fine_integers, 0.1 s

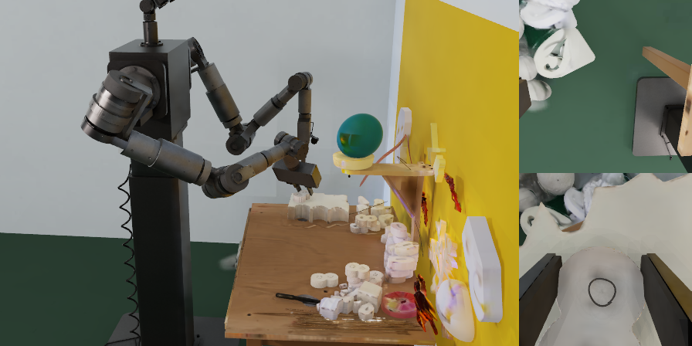R 469 212 83, 25 56 -79, 92 -40 0, 38. L 456 410 141, 1 -4 -100, -2 -100 4, 80. Camera 522 -1838 896, -10 93 -34, 99 10 0
46938,21226,8269,-22431,-14619,-7650,3831,45634,41000,14074,31018,-247,180,8000

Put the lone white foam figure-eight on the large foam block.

46900,21283,7730,-22408,-14635,-7659,5578,45648,40993,14089,31015,-245,194,8000
